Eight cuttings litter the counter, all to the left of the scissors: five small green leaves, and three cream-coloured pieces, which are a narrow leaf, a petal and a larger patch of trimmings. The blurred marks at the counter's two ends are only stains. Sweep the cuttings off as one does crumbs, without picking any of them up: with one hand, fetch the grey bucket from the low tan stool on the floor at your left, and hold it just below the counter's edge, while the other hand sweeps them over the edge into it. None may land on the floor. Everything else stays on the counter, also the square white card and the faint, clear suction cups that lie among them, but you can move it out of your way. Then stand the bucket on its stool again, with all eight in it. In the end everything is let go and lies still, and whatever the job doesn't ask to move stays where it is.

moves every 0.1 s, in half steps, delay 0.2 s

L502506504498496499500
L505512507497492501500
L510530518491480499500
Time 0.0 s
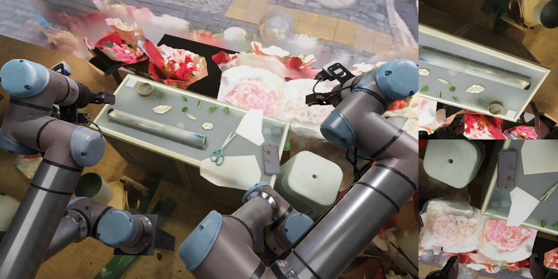C563 R592656365501588548400499504087 L407656369500588548400500501088

L516546528487470499500
L526570543480454498500
L533590554477440496500
L542608566472428493500
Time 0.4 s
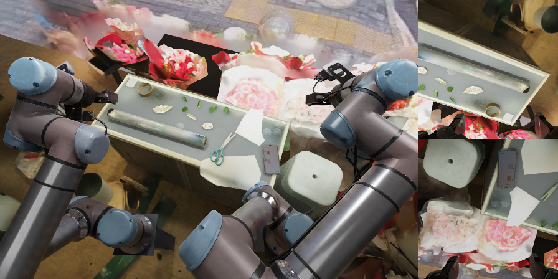C563 R592656365501588548400499504087 L408659371497589545400500494088

L547620574468418491500
L551628579468414488500
L554634582468410484500
L555636583470408480500
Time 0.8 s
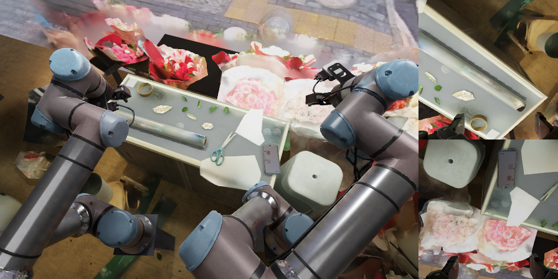C563 R592656365501588548400499504087 L412671379489594533406500466088

L554638585469406477500
L553642584473408475500
L554648582476410474500
L547662574480420475500
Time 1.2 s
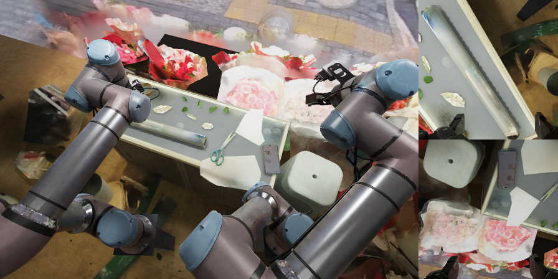C563 R592656365501588548400499504087 L419687389487598515425500434088

L542674566484430477500
L532676551489446480500
L524676537492458486500
L516656523494472490500
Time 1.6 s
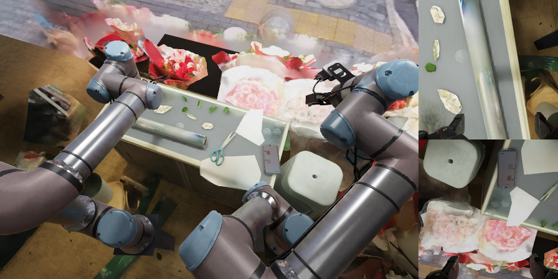C563 R592656365501588548400499504087 L425706398494600503452500412088

L510636515497482494500
L505606507498490496500
L502580504
L500552500
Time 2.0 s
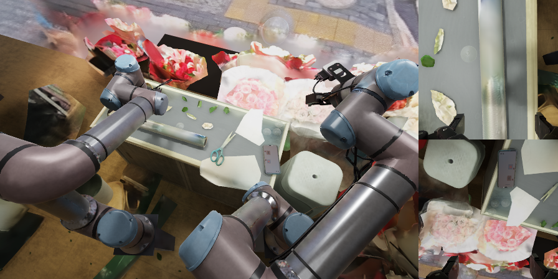C563 R592656365501588548400499504087 L428725402499600500465500406088

L500530500
L500516500
L500508500
L500506500
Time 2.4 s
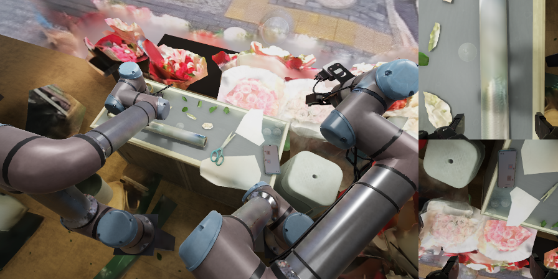C563 R592656365501588548400499504087 L428732402500600500466500406088

hold
hold
hold
hold
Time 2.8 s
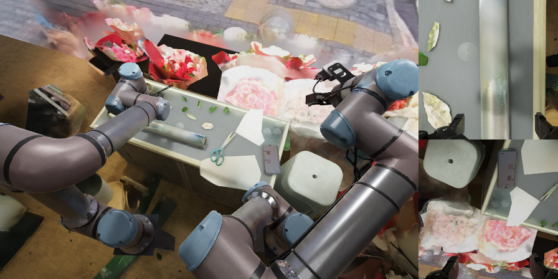C563 R592656365501588548400499504087 L428733402500600500466500406088

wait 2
L500508500
L499518502
L501546503
L501570505
L501592505
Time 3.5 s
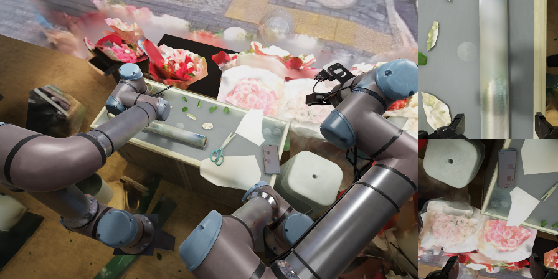C563 R592656365501588548400499504087 L428734402500600500466500406088

L501606505
L502606504500500500492
L501604503500500500492
L502584501500500500490
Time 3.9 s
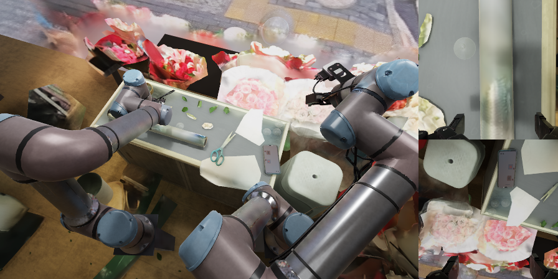C563 R592656365501588548400499504087 L428744403500600500466500406088

L500566500
L500542500500500500460
L500524500500500500460
L500512500500500500460
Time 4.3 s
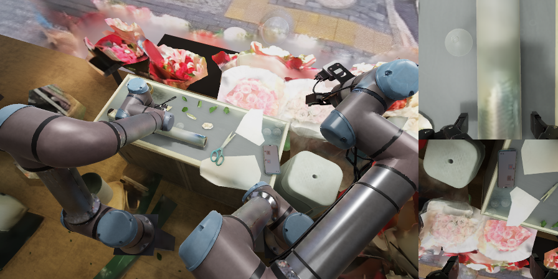C563 R592656365501588548400499504087 L428755403500600499466499406079

L500506500500500500460
L500504500500500500471
L500502500500500500478
L501502498500500500478
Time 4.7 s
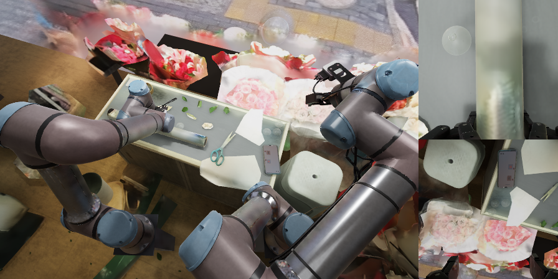C563 R592656365501588548400499504087 L428757403500600500466500406057

L501502498500500500478
hold
hold
hold
hold
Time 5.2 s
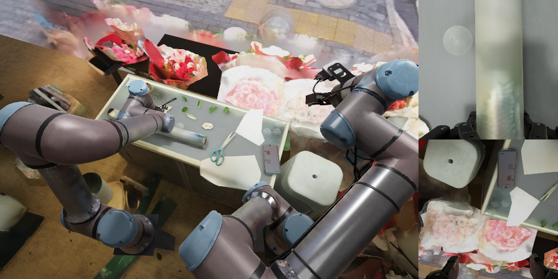C563 R592656365501588548400499504087 L428757403500600500466500406057

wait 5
L499490497
L499480497
L491452504499504502490
L484426512500506500490
L457422538502518501490
L430432556502528501490
L404452576500540500490
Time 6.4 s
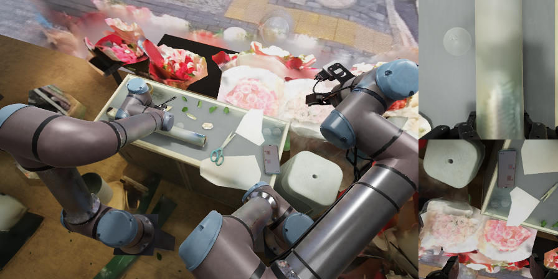C563 R592656365501588548400499504087 L427753403500600499465499406057

L384468592500548500490
L370482600500552500490
L362490605500556500490
L359494607500556500490
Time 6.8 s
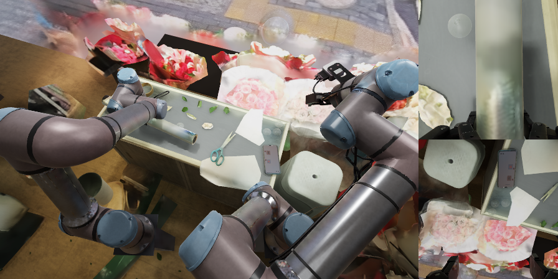C563 R592656365501588548400499504087 L417747411500600500452499412057

L358496609500558500490
L358496609500558500490
L356496608500558500490
L364502601500554500490
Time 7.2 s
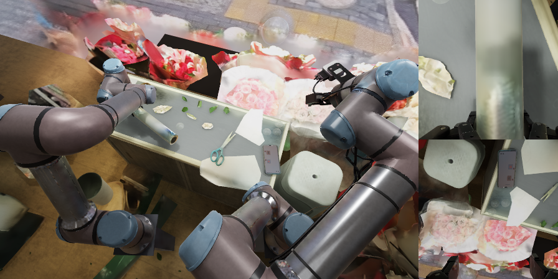C563 R592656365501588548400499504087 L401747424500600499433499426057

L372510596500550500490
L405532572500538500490
L434552549500526500490
L462556529500516500490
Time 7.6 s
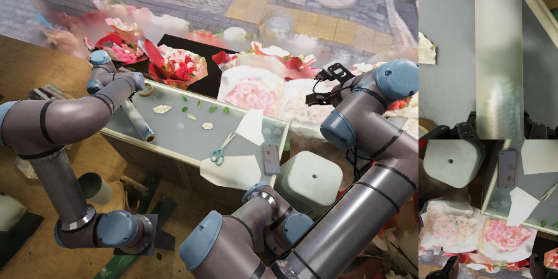C563 R592656365501588548400499504087 L384747436500600499418499443057

L479552516502508501490
L490542508
L495534504
L497524501
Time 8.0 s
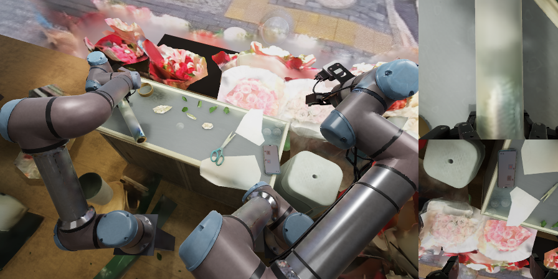C563 R592656365501588548400499504087 L378754441500600499413500450057

L500514500
L500506500
hold
hold
